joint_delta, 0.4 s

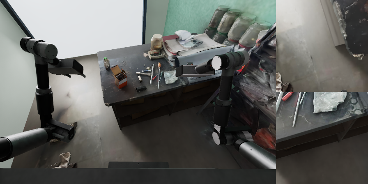R joints 136 -86 -99 -106 5 112 10, 642 -272 279, 63 -1 -78, 0 -100 1, 82. L joints -123 -93 108 -118 1 125 -17, 632 370 280, 44 0 -90, 0 -100 0, 82. Torso joints 544. Base. Head 0 51. Camera 146 1 742, 62 0 -78, 0 -100 0

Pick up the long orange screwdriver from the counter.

B518491505 E500500
